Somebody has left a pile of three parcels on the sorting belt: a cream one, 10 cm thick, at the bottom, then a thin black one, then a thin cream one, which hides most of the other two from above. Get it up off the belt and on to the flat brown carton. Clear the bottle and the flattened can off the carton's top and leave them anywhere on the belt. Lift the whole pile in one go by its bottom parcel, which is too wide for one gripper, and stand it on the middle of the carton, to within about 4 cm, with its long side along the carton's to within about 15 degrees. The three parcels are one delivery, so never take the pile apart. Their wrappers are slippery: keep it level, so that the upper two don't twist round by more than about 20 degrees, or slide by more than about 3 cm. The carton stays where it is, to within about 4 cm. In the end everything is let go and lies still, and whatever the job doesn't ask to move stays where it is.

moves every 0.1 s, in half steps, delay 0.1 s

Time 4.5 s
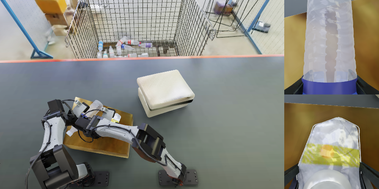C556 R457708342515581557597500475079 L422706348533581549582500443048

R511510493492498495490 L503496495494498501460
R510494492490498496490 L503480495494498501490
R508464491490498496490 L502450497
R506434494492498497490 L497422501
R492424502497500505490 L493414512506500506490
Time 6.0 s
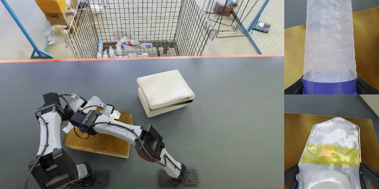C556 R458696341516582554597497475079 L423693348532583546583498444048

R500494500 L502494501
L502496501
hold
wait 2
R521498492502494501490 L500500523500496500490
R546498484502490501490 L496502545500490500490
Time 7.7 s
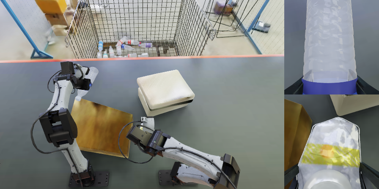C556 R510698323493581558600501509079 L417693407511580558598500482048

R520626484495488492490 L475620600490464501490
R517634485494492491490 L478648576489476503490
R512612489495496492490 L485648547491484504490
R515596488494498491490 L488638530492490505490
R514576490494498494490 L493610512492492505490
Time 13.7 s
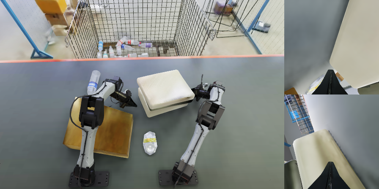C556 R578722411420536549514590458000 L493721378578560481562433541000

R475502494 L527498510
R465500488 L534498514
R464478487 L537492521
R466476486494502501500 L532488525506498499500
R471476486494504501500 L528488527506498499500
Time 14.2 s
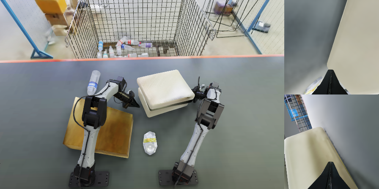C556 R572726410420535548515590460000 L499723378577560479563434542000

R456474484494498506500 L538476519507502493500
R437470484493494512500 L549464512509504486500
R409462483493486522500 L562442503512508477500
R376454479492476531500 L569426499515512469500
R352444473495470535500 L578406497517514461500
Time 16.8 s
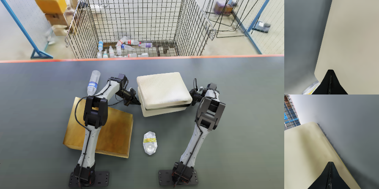C556 R569726403426548547525585453000 L500721381575563481564436542000

R254418428491450551500 L639356455515528439500
R242408414489446552500 L631354453515526434500
R231398402489444552500 L624350450513524430500
R217390390489444559500 L610352449509522425500
R206380386489446566500 L604354443502522421500
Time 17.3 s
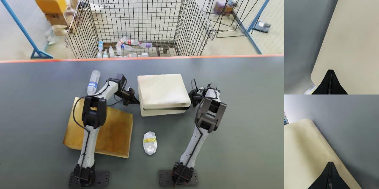C556 R568725395432561540537576446000 L496721385578561488560432543000

R203372386490448579500 L603362437497524418500
R500500500500500500500 L500500500500500500500
R500500500500500500500 L500500500500500500500
R489506521501496506500 L521490501505504503500
R490508508498498506500 L520492506510504499500
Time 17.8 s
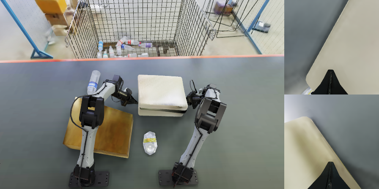C556 R568726394430562536537575445000 L495722384581558489556431547000

R490504505 L518492502507504500500
R490500501 L519492500506504499500
R490500501 L519492500506504499500
R490500501 L519492500506504499500
R499494494514484497500 L508490503508500498500
R506490490527470491500 L498490506509496496500
R507486485549448481500 L493488503509488494500
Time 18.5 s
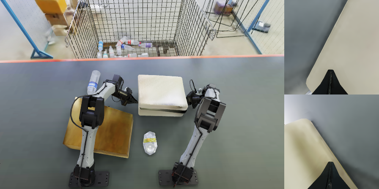C556 R568726394429561534541576449000 L496723386581558492555429544000

R506484483567432476500 L490480501509480494500
R508484484571432474500 L490470501504478493500
R506486487570438475500 L492468502502476494500
R507492493551458483500 L492468502499482497500
R508496495531476489500 L492468502498488499500
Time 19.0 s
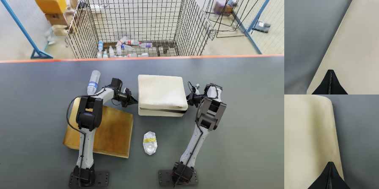C556 R567723391424559527561579497000 L496725387583555504548424545000

R507500497515488495500 L493468500500494500500
R508500495508496498500 L492468502
R507500497 L492468502
R508500495 L493468500
R508500495 L493470500
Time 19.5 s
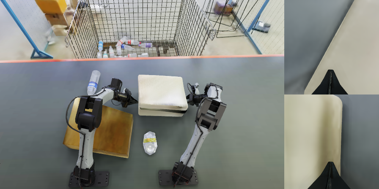C556 R567723391424559527563578506000 L495723387583555505547425546000

R505500496 L492480502
R502500497 L493496500
R502502497 L493504500
R502500497 L493506500
R502500497 L493506500
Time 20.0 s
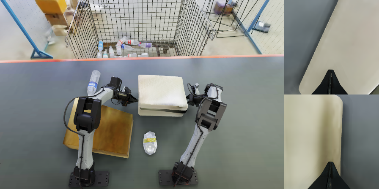C556 R567723391424558527562578506000 L496720388583555507547424545000

L493504500
L494506501
L497504501
L497504501
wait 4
R490494494498502499500 L503508502496498500500
R479490489498504496500 L506514502491498499500
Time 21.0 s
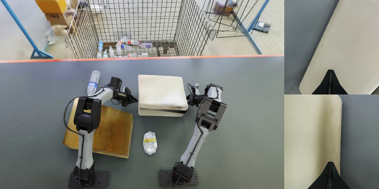C556 R567724390424558528562578505000 L496720387583555506547424545000

R437474491494498510500 L532492490496512488500
R396460496488494526500 L556472479503524476500
R334434497484488549500 L579438472509540459500
R274404495477486571500 L604406462514554440500
R254392489472486579500 L601400471512552436500
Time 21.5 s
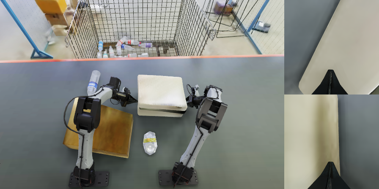C556 R564723387425560527561579496000 L492720388585552503545424547000

R244380486469486587500 L605396469511552434500
R260378484471490588500 L615402456505550435500
R277376483475492586500 L626410447502548437500
R298378484479496582500 L636416434496548439500
R500500500500500500500 L500500500500500500500
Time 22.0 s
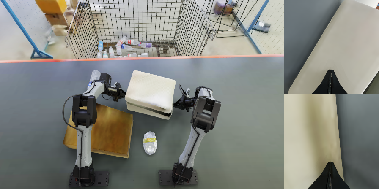C556 R553724382420557519553581476000 L483717395588547503540420545000

R500500500500500500500 L500500500500500500500
R503494514506496502500 L520498487497504498500
R502496515 L522490491498506496500
R501496517 L521490492
R499502513 L523490493
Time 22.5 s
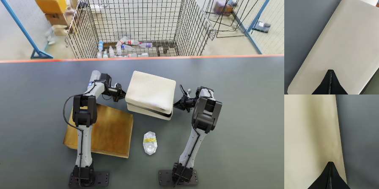C556 R552723381420557519552582475000 L482719395588547504540421547000

R499504513 L524488496502506497500
R498504511 L524488496502506497500
R511502509501500506500 L509488501500500496514
R522502502499502509500 L493488507496494495513
R529500499495508516500 L486486510489484491533
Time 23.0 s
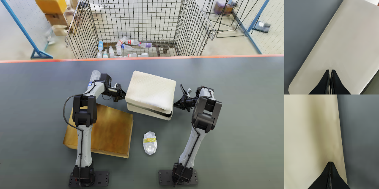C556 R553723382418555518550582474000 L482719395588547504540422548013

R532496499494512520500 L480484513484474488524
R524494503494516525500 L479482508477466488533
R515494507495516527500 L480480506470462488523
R507494507496514526500 L478480505468464491522
R505494508496514521500 L479488503468466494513
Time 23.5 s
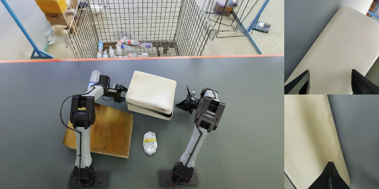C556 R556722380413544522534587464000 L482716398590541515526422557065

R505494508499510513500 L479498503476474497506
R504496505499506509500 L479502503481482500500
R503500502498504506500 L478504505488486504500
R504502500 L480504506495490504500
R504504500 L480502506497490505500
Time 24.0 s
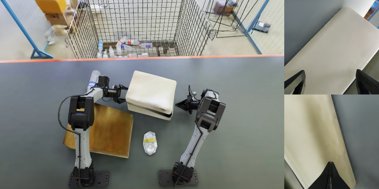C556 R556721381411539525529589464000 L482716397590540517519427566071

R504506500 L480502506497490505500
R504504500 L479502508500492504500
L483502508501494506500
L487504506
L490502505
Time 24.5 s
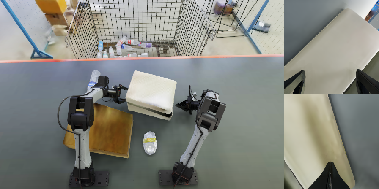C556 R557722381411538525527589463000 L481716397589542519519429567071

L492502502
L496500502
L498500499
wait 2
R489504498501500498500 L506504499
R480508494504498498500 L510510495500500500500
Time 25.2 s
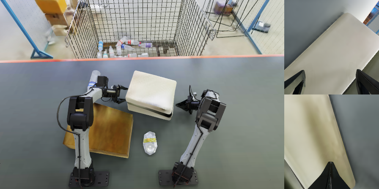C556 R557721382411538526527589463000 L480716398588542520519429567071

R470510491505498496500 L514514492499498502500
R464504487505496496500 L518516490494498501500
R466488490 L516510493494498501500
R475476494 L515504495
R484478495 L515502495
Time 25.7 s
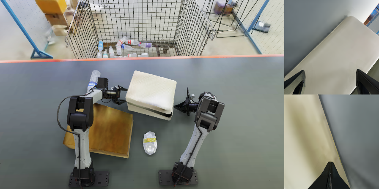C556 R554726381412539526528589463000 L480719397588543522518429568071

R489480495 L514500497
R489480495 L514500497
R489480495505498496500 L514500497
R489482498 L512500496
R492490497 L507500497
